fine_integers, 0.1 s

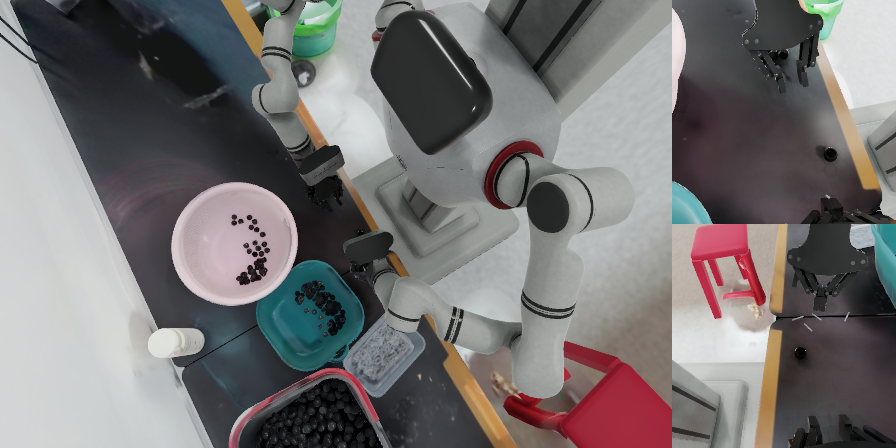R 194 -56 43, -12 53 -84, 99 8 -9, 22. L 194 96 43, -9 -46 -89, -98 20 0, 0. Camera 346 219 1046, -13 -22 -97, -86 50 0
19438,-5593,4342,-18074,-19092,-4419,2212,19439,9593,4326,17286,-21211,4276,26

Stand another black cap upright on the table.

19864,-7162,4172,-18686,-19466,-3740,2116,19408,9877,4412,17180,-20880,4548,0
